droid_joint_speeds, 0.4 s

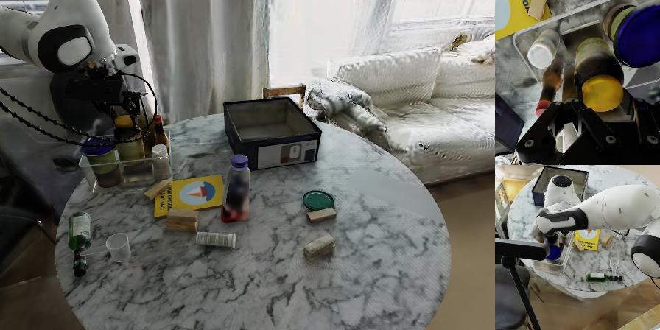R joints 31 21 -14 -109 16 145 -25, 654 218 179, 21 14 -97, -51 86 2, 54. Camera 224 -512 566, 67 47 -57, 58 -82 1

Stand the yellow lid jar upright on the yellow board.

[-0.02, -0.17, -0.01, 0.16, -0.10, -0.31, 0.06, 0.85]
